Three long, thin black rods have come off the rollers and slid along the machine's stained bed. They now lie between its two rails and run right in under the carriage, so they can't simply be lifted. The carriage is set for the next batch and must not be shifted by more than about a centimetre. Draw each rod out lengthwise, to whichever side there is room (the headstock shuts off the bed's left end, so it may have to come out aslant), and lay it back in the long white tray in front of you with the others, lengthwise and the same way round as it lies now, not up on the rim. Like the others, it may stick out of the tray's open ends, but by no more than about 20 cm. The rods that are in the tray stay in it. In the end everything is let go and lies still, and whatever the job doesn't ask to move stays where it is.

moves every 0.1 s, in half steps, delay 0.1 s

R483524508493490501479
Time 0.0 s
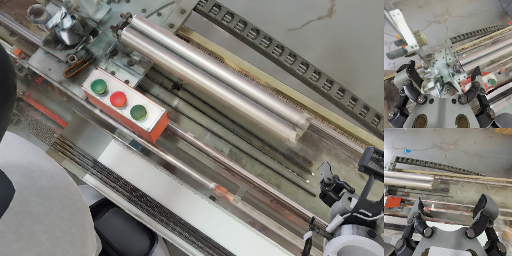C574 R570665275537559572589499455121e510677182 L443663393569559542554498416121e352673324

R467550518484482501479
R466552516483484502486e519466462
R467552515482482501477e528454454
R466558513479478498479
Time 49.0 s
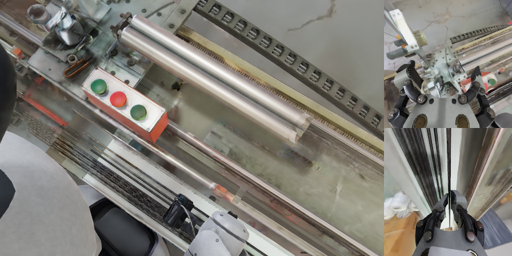C574 R514729257511598515554481582005e536639179 L443663393569559542554498416121e352673324

R456522526
R466524519
R474524516
R473524515
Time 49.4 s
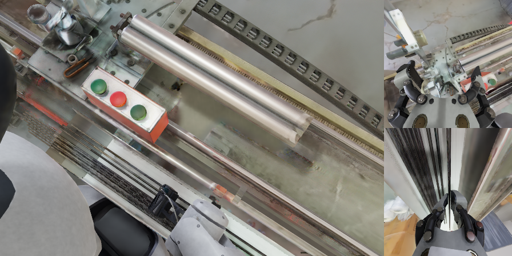C574 R506734262510598515554481582005e537646188 L443663393569559542554498416121e352673324

R478520512
R483516511
R486514508
R489512505
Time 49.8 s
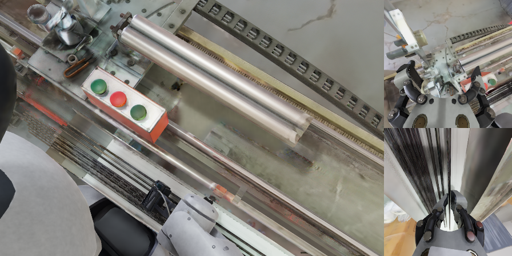C574 R503737265510598515554482582005e537649193 L443663393569559542554498416121e352673324

R490510504
R493508504
R494510503
R494512503
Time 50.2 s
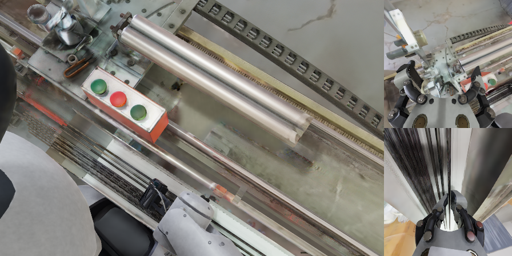C574 R501739266510598515554482582005e537651195 L443663393569559542554498416121e352673324

R494510500
R497504500
R499502499e504494507
hold
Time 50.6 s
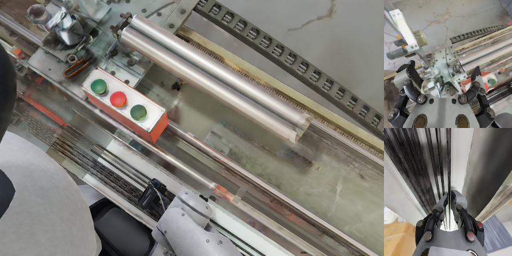C574 R500740266510598515554482582005e536652196 L443663393569559542554498416121e352673324

hold
hold
hold
R500500500499500501514
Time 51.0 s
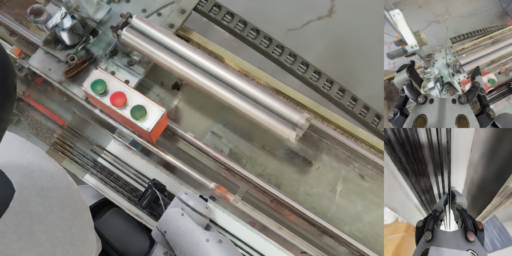C574 R500740266510598515554482582005e537651197 L443663393569559542554498416121e352673324

R500500500499500501505
hold
hold
hold
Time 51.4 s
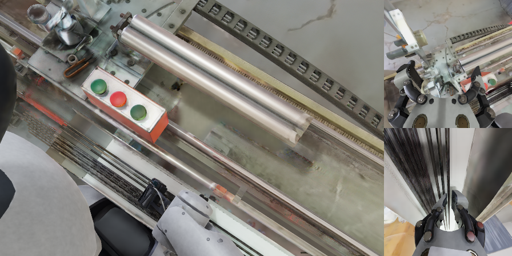C574 R500740266510598515554482582009e537651197 L443663393569559542554498416121e352673324

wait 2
R499470499
R497438497
R516412502493500504511
R532404502484500510511
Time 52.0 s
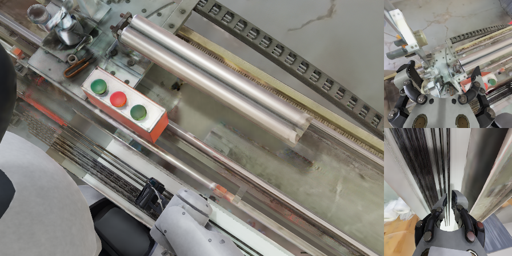C574 R499733265508599512554486583011e538648196 L443663393569559542554498416121e352673324

R568404516484502510540
R587412519484502510540
R568448516491504503529
R534480512501504499511e506478500
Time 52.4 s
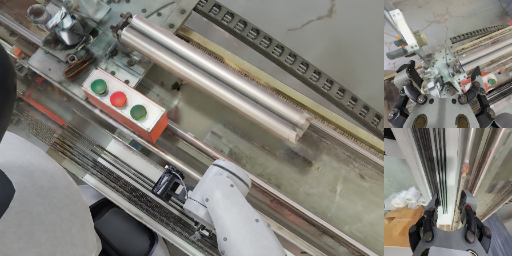C574 R510716266499600499554502584053e541639196 L443663393569559542554498416121e352673324

R504498499e503488500
R504498499
hold
hold
